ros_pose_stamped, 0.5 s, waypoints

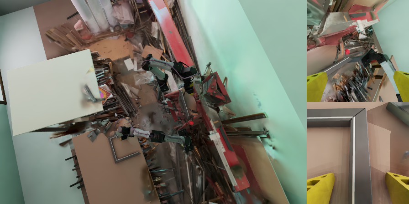R -581 -31 -65, -70 2 -71, 2 100 1, 72. L 154 73 267, 19 -83 -53, -42 -56 72, 94. Camera -248 -97 1397, 7 17 -98, 93 -36 0
right_pose: {position: {x: -0.5811, y: -0.0311, z: -0.0654}, orientation: {x: -0.009, y: -0.926, z: -0.008, w: 0.378}}
right_gripper: {position: 0.0722}
left_pose: {position: {x: 0.1536, y: 0.0728, z: 0.2672}, orientation: {x: 0.862, y: -0.146, z: 0.189, w: 0.448}}
left_gripper: {position: 0.0939}

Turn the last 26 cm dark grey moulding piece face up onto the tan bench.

right_pose: {position: {x: -0.5491, y: -0.0345, z: -0.0069}, orientation: {x: -0.010, y: -0.929, z: -0.006, w: 0.369}}
right_gripper: {position: 0.0723}
left_pose: {position: {x: 0.1536, y: 0.0728, z: 0.2671}, orientation: {x: 0.861, y: -0.147, z: 0.189, w: 0.448}}
left_gripper: {position: 0.0940}
